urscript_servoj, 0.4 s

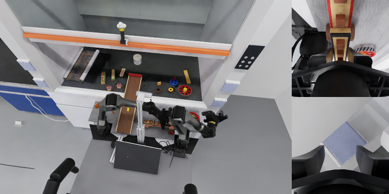R joints -94 65 -20 -90 -64 2, 181 -509 123, 87 -41 -26, 8 65 -75, 53. L joints -76 107 -76 -17 28 20, 80 -182 48, 1 -61 -80, 100 8 -4, 31. Camera -461 -101 1108, 57 10 -82, 17 -98 1
servoj([-1.6369, 1.1332, -0.3436, -1.5722, -1.1128, 0.0284]) # right
rq_move(97) # right
servoj([-1.3321, 1.8614, -1.3244, -0.2881, 0.4925, 0.3418]) # left
rq_move(163) # left

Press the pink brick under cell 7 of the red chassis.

rq_move(95) # right
servoj([-1.3145, 1.7854, -1.1424, -0.5493, 0.3076, 0.6131]) # left
rq_move(209) # left
